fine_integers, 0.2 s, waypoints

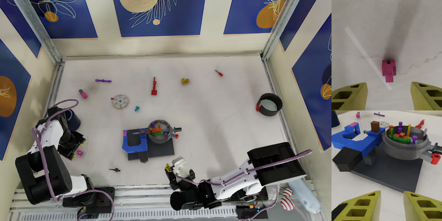R 100 -27 93, 83 46 -31, 48 -87 1, 22. L 186 374 51, 1 0 -100, 88 -47 1, 44. Camera -175 -7 977, 51 0 -86, -3 -100 -1
10049,-2717,9309,-22626,-5960,-16417,2177,18610,37408,5144,26852,16171,90,4424

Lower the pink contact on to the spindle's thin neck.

10042,-2709,9303,-22666,-5961,-16365,2133,19198,37765,2635,26548,16575,351,4514
